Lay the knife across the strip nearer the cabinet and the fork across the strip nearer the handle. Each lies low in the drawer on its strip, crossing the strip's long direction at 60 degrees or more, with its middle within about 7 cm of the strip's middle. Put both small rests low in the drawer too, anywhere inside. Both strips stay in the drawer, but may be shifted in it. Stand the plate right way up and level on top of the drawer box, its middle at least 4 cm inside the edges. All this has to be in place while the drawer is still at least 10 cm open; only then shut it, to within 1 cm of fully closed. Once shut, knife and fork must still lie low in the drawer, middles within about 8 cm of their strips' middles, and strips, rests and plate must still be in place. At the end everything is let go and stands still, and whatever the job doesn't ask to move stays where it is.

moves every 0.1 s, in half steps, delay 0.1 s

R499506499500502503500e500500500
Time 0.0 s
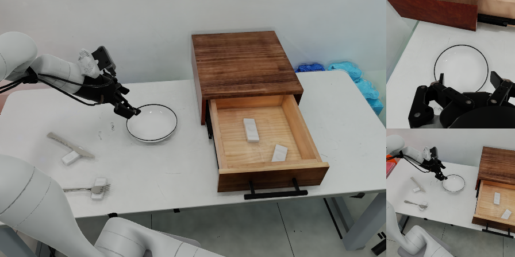C548 R453674433550575543548516414088e402569319

R495520491504508510500e503498500
R492538483509516521500e504496499
R488552476511524531500e507494499
R488554473513532537500e510492502
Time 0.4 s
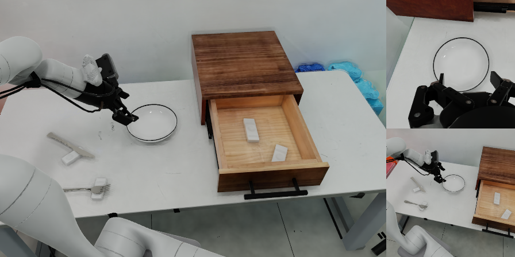C548 R451680431545579542538526411088e403568319

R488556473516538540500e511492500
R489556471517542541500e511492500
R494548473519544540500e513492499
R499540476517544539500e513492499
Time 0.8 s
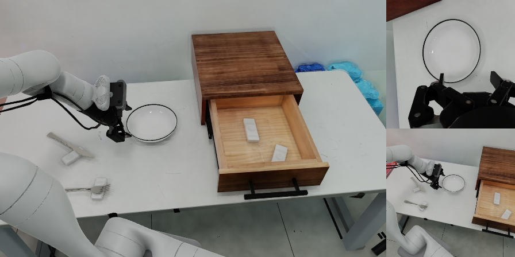C548 R448691426532585541500544410088e405567319

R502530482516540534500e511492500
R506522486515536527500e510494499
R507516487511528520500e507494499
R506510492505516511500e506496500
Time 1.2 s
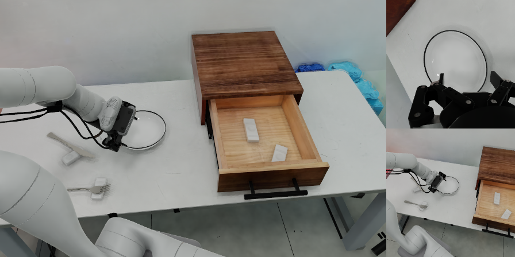C548 R448697422524587544465550421088e406566318

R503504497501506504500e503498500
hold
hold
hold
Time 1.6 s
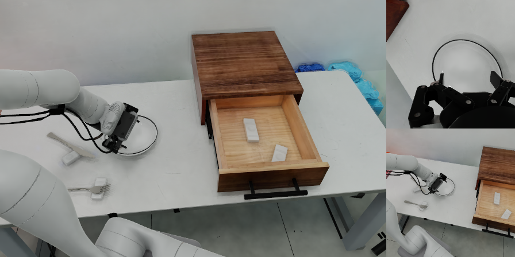C548 R449697422523587544460550423088e407565318

hold
R489498491e495502486
R461494471501500501500e483508453
R435492449e474516417
R430492435e469526400
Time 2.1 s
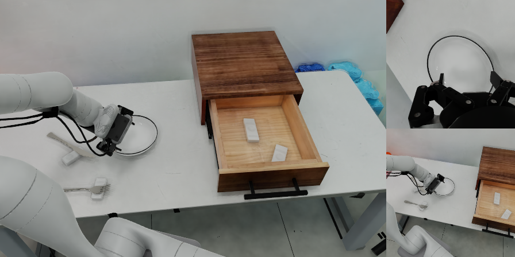C548 R443697417523587543458549423088e405567313

R444494438e471530406
R467496457e479524434
R489496483e491512470
hold
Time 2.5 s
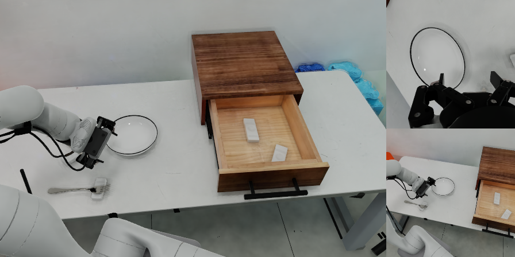C548 R433697407523587544459549423088e400571298

hold
hold
hold
R504520510499500499460
R509536519499500499460
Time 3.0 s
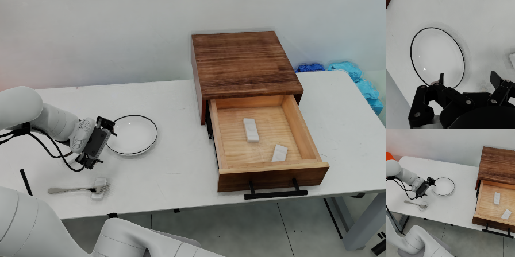C548 R433697407523587544459550424081e400571298

R510532510499500499460
R508526506500500500476
R507526510500500500488
R507528510
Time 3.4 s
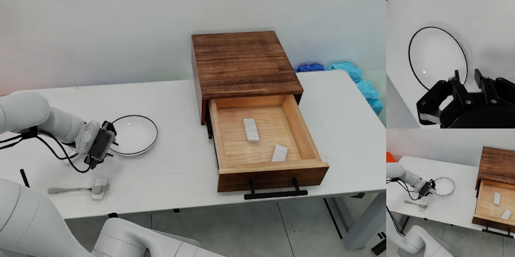C548 R435703410523586545460551424034e398572304

R507522507
R506518506
R504514504
R504512504
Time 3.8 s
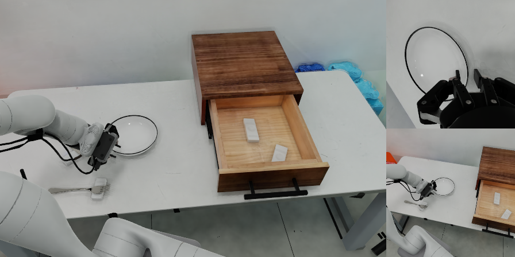C548 R436707412523587544460550423032e398572309

R504510504
R503510503
R503510503
R504510502
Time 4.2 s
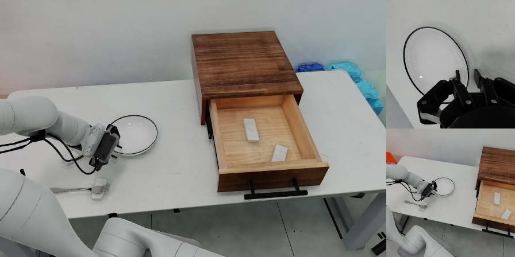C548 R436708413523587544460550423032e397572312

R503506500
hold
hold
hold
R501500501500500500468
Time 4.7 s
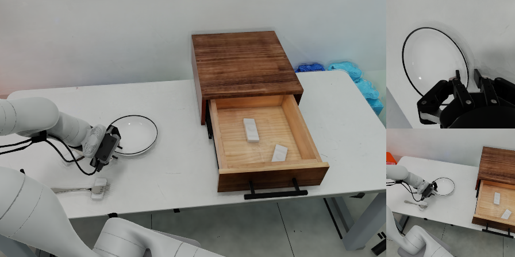C548 R436709413523587544460550423032e397572313

R501500501500500500468
R500500500500500500482
R500500500500500500495
R499498501500500500496
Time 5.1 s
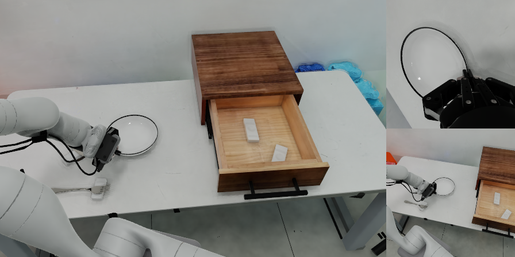C548 R437710413523587544460550423005e397572313

R499498501
R500472503
R501448501
R498458507
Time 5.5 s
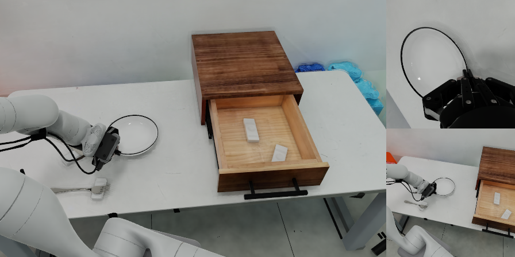C548 R437707412524587543460549423005e398572312

R496482507
hold
hold
hold
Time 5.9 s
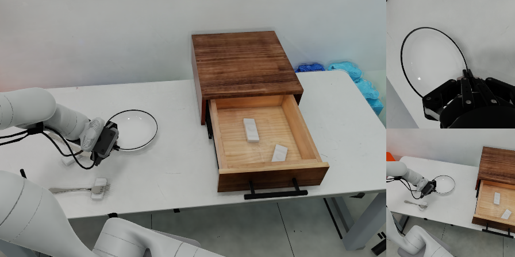C548 R437703413523587544459550423005e400570309

R496494507e504496502
R484480524501494504496e520484509
R468460547501488507496e543468520
R463438571503484511496e566454531
R468418591502480514496e588444546
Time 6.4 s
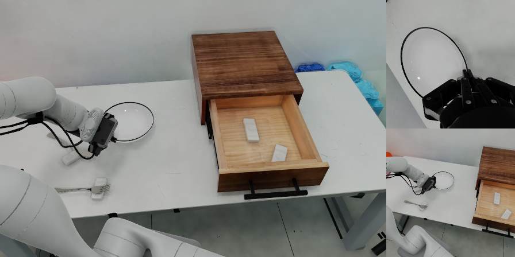C548 R433697419519587546463549421005e405566312

R489404607504484516496e607442558
R521394624507486513496e624444570
R564394632508488512496e639452580
R611402634507494510496e650464589
